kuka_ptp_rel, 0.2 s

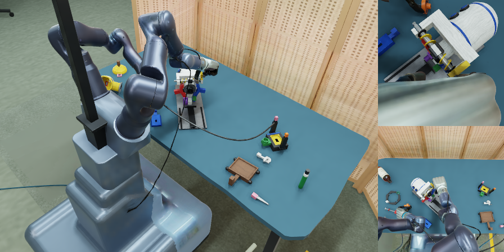R joints 134 -90 -40 -85 16 30 10, 490 29 173, -8 42 -91, 98 19 0, 52, tips -12 85 128, -27 127 150, -30 77 98, -43 78 81, -58 81 72. L joints -67 -108 -26 -78 -42 98 -8, 384 261 27, 71 -18 -68, 0 97 -26, 53, tips -2 85 127, 15 126 150, 17 78 90, 32 83 76, 51 85 69. Camera -399 -758 994, 52 50 -69, 70 -71 1

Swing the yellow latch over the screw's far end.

R: PTP_REL {A1 0.21, A2 -0.12, A3 -0.20, A4 0.01, A5 0.28, A6 -0.14, A7 -0.06}
R: GRIP(55.9)
L: GRIP(5.4)
